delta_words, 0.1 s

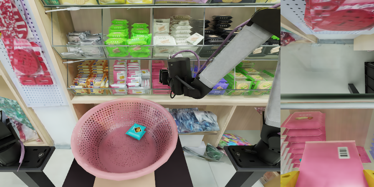R 143 281 593, 2 15 99, 100 -2 -2, 56. L -577 108 518, -1 88 48, 100 1 1, 94. Camera 415, 0 56 83, 100 1 0

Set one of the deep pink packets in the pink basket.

R right 3 up 4 near 3 tipaway 0 close 3 L right 0
